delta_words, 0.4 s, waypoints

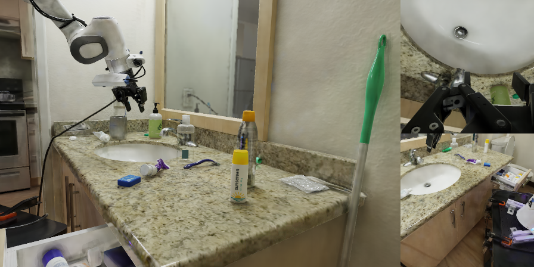R -253 71 1046, 19 88 43, -92 0 40, 60. Camera 235, 0 15 99, 100 -3 0

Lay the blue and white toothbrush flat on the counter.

R left 85 up 21 away 144 tipaway 15 cw 1 tipright 5 open 1
